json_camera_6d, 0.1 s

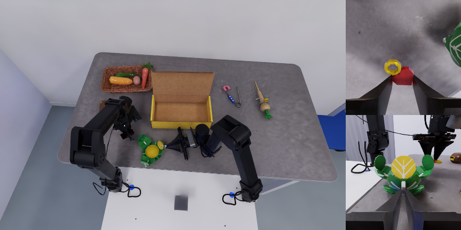R -26 155 965, -98 20 -7, -20 -84 51, 6. L -240 96 991, -7 54 84, 55 72 -41, 31. Camera 957, 2 -50 -86
{"right": {"position": [-0.026, 0.155, 0.965], "rotation": [-0.046, -0.510, -0.859, -0.204, -0.837, 0.508], "gripper": 0.006}, "left": {"position": [-0.240, 0.096, 0.991], "rotation": [0.829, -0.437, 0.349, 0.554, 0.722, -0.413], "gripper": 0.031}}

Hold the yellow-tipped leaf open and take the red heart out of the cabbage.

{"right": {"position": [-0.027, 0.153, 0.961], "rotation": [-0.030, -0.487, -0.873, -0.213, -0.850, 0.481], "gripper": 0.000}, "left": {"position": [-0.244, 0.095, 1.006], "rotation": [0.872, -0.370, 0.320, 0.481, 0.770, -0.420], "gripper": 0.025}}
